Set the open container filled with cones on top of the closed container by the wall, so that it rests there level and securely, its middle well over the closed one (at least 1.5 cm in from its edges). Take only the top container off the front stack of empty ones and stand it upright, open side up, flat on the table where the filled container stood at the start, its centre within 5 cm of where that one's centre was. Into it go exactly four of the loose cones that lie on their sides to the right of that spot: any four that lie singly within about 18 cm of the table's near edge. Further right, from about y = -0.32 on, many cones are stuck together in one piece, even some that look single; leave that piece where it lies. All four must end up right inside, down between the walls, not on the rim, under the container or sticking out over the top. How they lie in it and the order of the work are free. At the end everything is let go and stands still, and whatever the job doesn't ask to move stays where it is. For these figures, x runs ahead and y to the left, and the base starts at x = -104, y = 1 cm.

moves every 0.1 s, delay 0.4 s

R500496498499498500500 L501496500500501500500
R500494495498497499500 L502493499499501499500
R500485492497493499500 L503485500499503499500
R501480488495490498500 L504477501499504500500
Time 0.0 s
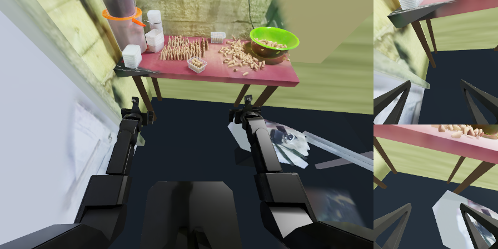C560 R570631350507554584599485502100e578608233 L435633347490553584598517501099e429608230

R506474483494488495500 L502469501499505500500
R502469481494486496500 L506463503500506499500
R500466480494484496500 L506455504500507500500
R501466480494484496500 L508453504499508499500
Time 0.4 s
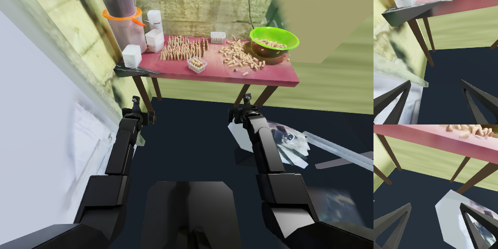C560 R567628347499560580598485512100e582607232 L437631346494558581599516496099e428608230

R502466481494485495500 L507450504500508500500
R501465482493485495500 L507451504500508500500
R500463485494484496500 L508452503500508499500
R501462486495484496500 L507453502499508499500
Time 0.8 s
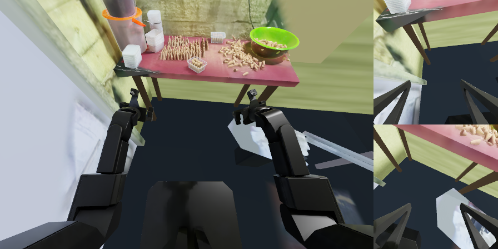C560 R566618339485570570592484536100e594603232 L441619345504563577598512485099e424606233

R501466484494484496500 L507453502499508499500
R500467483493484495500e542462517 L506453503499507500500
R500467483493484495500e545455519 L507454502499507499500
R504467482493484493500 L508454502499508499500
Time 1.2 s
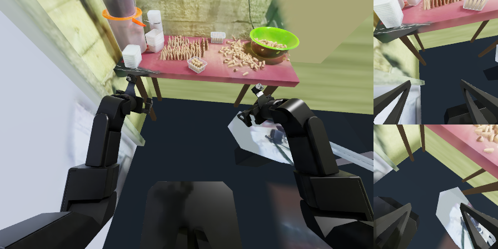C560 R565606330473579556580486558100e606595235 L446605345515568572596508472099e420604240

R501468483493484495500 L507457501499508499500e475477528
R497469482493484497500e530454519 L506458502500507499500e469472528
R500471484494486496500e534443518 L502466500499506503500
R507474484494487493500 L506469501499505500500
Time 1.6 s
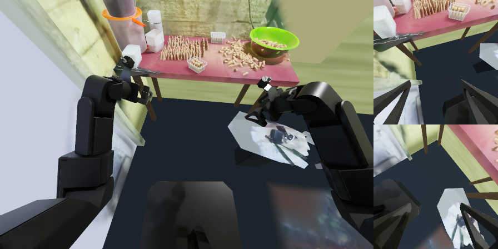C560 R564596323467585541566491574100e618583241 L449591344524571566593504462099e417600249

R502480488495490496500 L507475501500504499500e481478517
R499486491496493497500e513466510 L504480501500503500500e476475513
R501493495498496498500e509476504 L497489499500502503500
R504496499 L499493501
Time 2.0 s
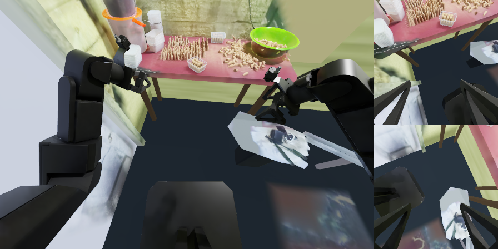C560 R563583315463590521546498589100e630565248 L452577344532573560588501452099e408591258

R502500499 L501497500
L501498499
R502500499 L501498500
R502500499 L501498500
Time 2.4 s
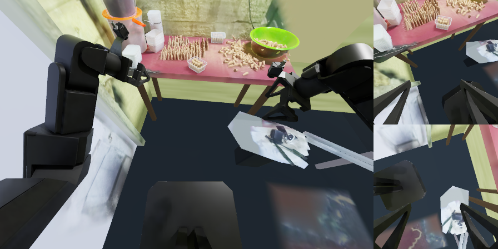C560 R562580313464592517539499592100e634555251 L453572344534574559587500450099e403586262

L501497500
L500497500
L500498500
hold
hold
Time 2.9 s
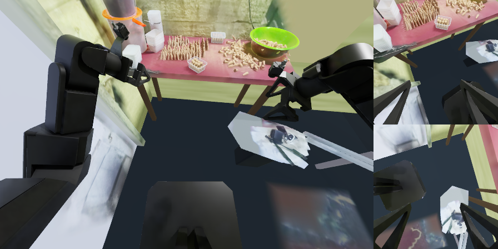C560 R562579313464592517539499592100e634555251 L453572344534574559587500450099e403586262

hold
B505498501
B510497502
B514495502
B518494502
B519493502
B520492502
B520492502
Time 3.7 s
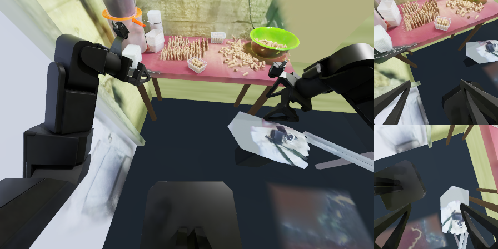C560 R563580313464592516539499592100e634555252 L453572345534573559587500450099e404585263

B519492503
B519492503
B519492503
B519493502
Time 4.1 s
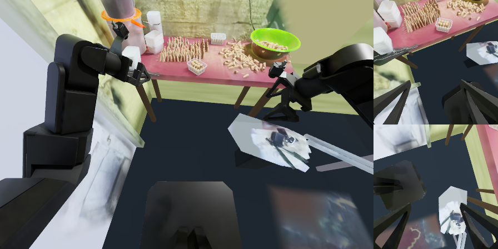C559 R567579314464592517540499592100e638554252 L457571346534573559586500449099e407584265

B520493502
B520493502
B520492503
B519492503
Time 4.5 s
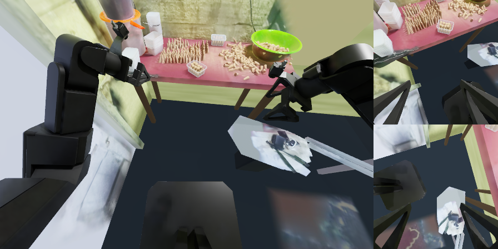C559 R567581311464592516539499592100e638556250 L457573343534573559586500450099e408586261

B519492503
B519492502
B519492502
B519492502
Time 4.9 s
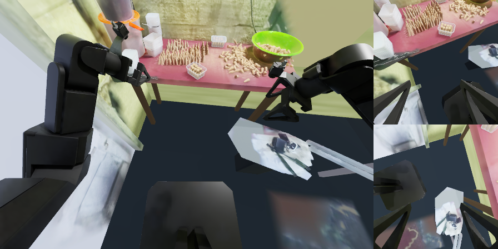C559 R566578313464592516540499592100e637553251 L456570345534573559586500449099e406584263

B519492502
B519493503
B519493503
B519493503
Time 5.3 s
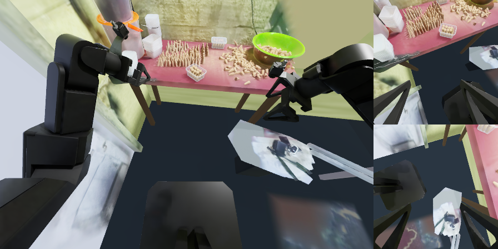C559 R567576314464592517541499591100e637551251 L458568347535573558586500448099e407582266

B520492503
B520492502
B520492502
B519492502
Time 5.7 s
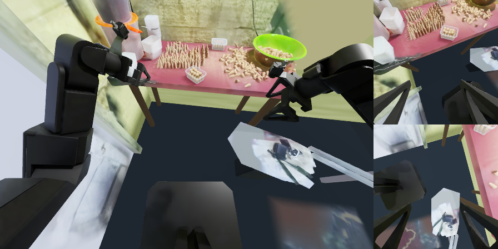C560 R565579313464592516539499592100e637554252 L455571344534573559587500450099e406584262

B519492502
B519492503
B519492503
B519493502
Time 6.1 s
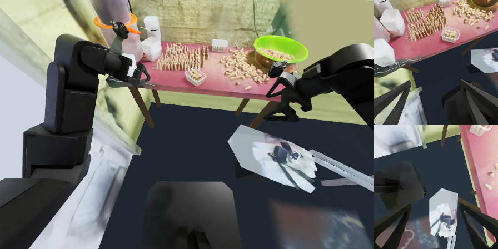C559 R570580316464592516540499592100e641555254 L460572348534573559586500449099e410586267

B519493502
B519493502
B519492503
B519492503
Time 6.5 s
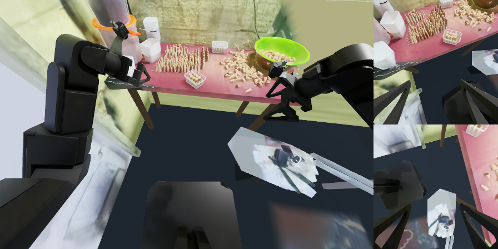C560 R567578312464592516539499592100e639554251 L458570343534573559587500450099e408584262

B520492503
B520492503
B520492502
B519492502
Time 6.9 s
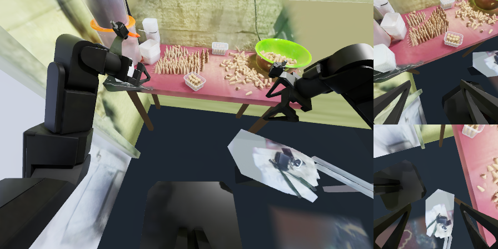C559 R566578315464592517540499592100e637553253 L457570347534573559586500449099e407584266

B519492502
B519493502
B519493503
B519493503
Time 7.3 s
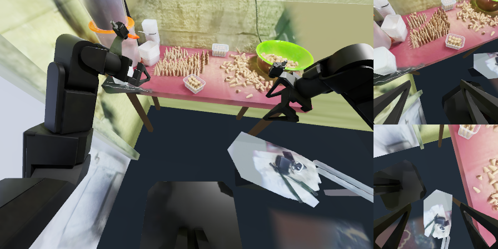C560 R565576314464592516540499592100e636552252 L456569346534573559586500450099e406582265

B519492503
B519492503
B519492502
B520492502
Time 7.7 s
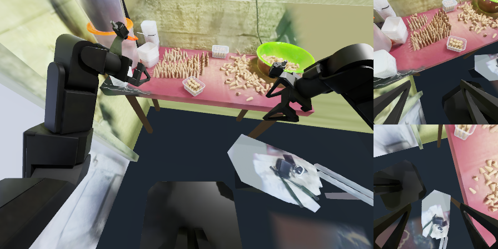C559 R562575310465592517541499591100e632550247 L453567344535573558585500448099e401580263

B520492502
B520492503
B519492503
B519492502
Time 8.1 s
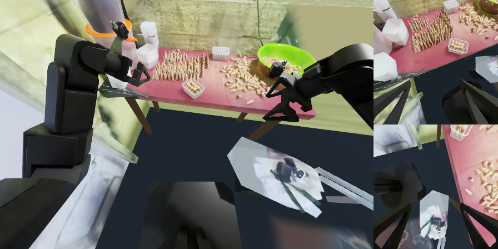C559 R565577315464592517540499592100e636552253 L456569348534573559586500449099e405583266

B519493502
B519493502
B519493503
B519492503
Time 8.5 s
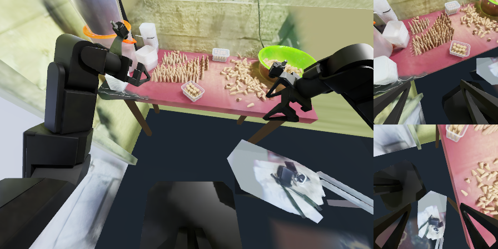C560 R565578315464592516540499592100e636554253 L456571347534573559586500449099e406584266

B519492503
B519492502
B519492502
B519492502
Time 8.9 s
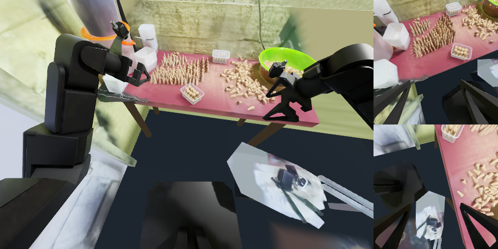C559 R562579313464592517540499592100e633555251 L453571346535573559586500449099e402585264

B519492503
B520492503
B520492503
B520493502
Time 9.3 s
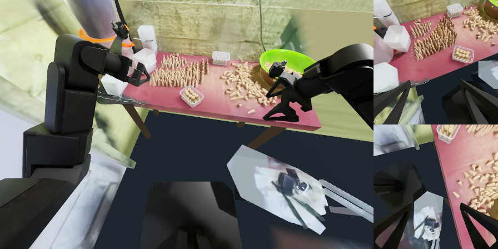C560 R567578309464592517540499592100e638554247 L458570341534573559586500449099e407584259

B519493502
B519493502
B519492503
B519492503
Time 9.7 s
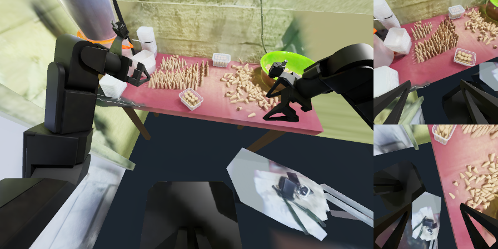C559 R565579315464592516539499592100e636555253 L455572345534573559587500450099e406585264

B519492503
B519492502
B519492502
B519492502
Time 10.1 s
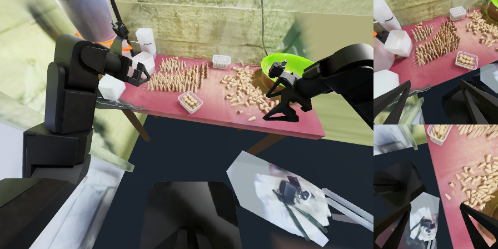C559 R565577315464592517541499591100e636552252 L456569348535573558586500449099e405582267

B519492503
B519492503
B520492503
B520493502
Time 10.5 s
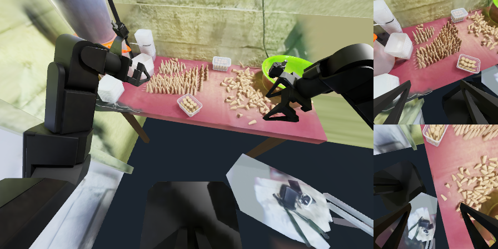C560 R567578309464592516539499592100e639554247 L458571340534573559586500450099e408584259

B520493502
B519493502
B519492502
B519492503
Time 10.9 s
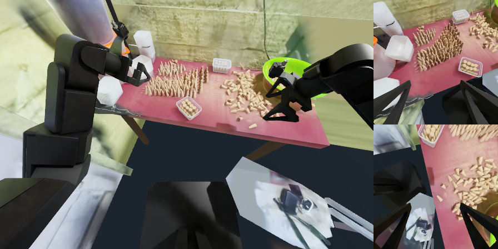C560 R571576310464592516540499592100e642551248 L461568342534573559586500450099e411582260

B519492503
B519492502
B519492502
B519492502
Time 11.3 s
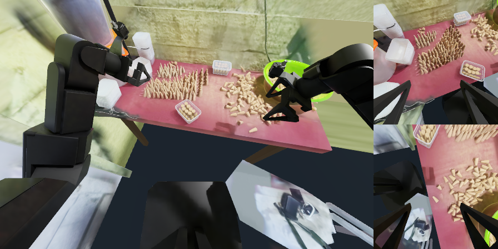C559 R566576315464592516540499592100e637552253 L457569347534573559586500450099e406582265

B519492503
B519492503
B519492503
B519493502
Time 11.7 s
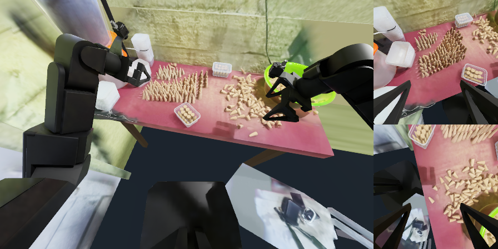C559 R566577313464592516539499592100e637552251 L457569344534573559586500450099e407583263

B519493502
B520493502
B519492503
B520492503
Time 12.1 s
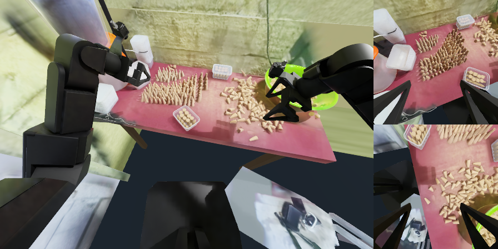C560 R566580312464592516540499592100e638555250 L457572344534573559586500450099e407586263

B519492503
B515494502
B510495501
B505497500
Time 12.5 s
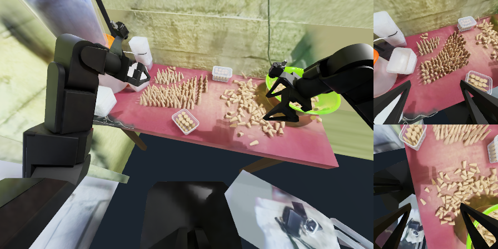C559 R567578314464592517540499592100e637554252 L458571346534573559586500449099e407584265

hold
hold
hold
R495500500499502499500 L497500502498500502460
